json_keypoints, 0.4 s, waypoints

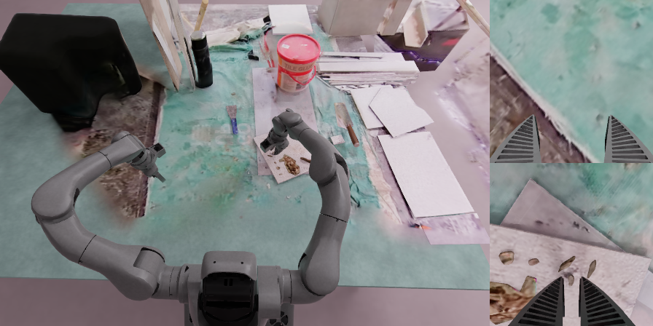R 680 -162 39, 22 3 -97, 76 62 19, 21. L 506 401 92, 25 7 -97, -65 -73 -22, 99. Camera -88 -44 1187, 52 2 -86, 3 -100 -1
{"right": {"points": [653.5, -165.0, 156.0, 664.5, -174.5, 35.1, 696.0, -148.8, 43.0]}, "left": {"points": [476.3, 391.6, 207.8, 467.8, 357.2, 78.7, 544.7, 443.9, 105.3]}}

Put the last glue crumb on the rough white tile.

{"right": {"points": [653.9, -167.9, 153.8, 665.4, -178.4, 33.0, 697.3, -152.5, 41.0]}, "left": {"points": [475.9, 391.5, 207.7, 467.2, 356.7, 78.4, 544.9, 444.3, 105.5]}}
